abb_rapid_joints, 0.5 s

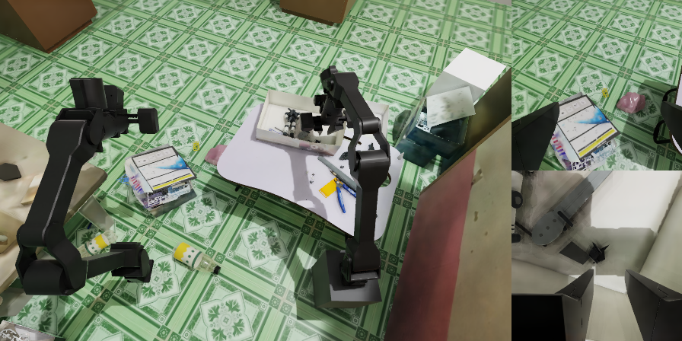R joints 6 131 119 -73 1 2, 463 -264 73, 9 -1 -100, 7 -100 2, 26. L joints 0 69 74 -45 0 0, 350 311 277, 77 1 -64, 1 -100 0, 86. Camera -145 -40 837, 51 2 -86, 2 -100 -1
T_ROB_R: MoveAbsJ [6.0,130.7,119.1,-73.1,1.5,1.9], vmax, fine, tool0;
T_ROB_R: g_MoveTo 26.4;
T_ROB_L: MoveAbsJ [0.3,69.2,74.4,-44.9,-0.1,0.1], vmax, fine, tool0;
T_ROB_L: g_MoveTo 86.0;

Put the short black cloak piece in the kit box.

T_ROB_R: MoveAbsJ [-4.5,125.5,119.5,-81.5,-6.1,-56.6], vmax, fine, tool0;
T_ROB_R: g_MoveTo 48.4;
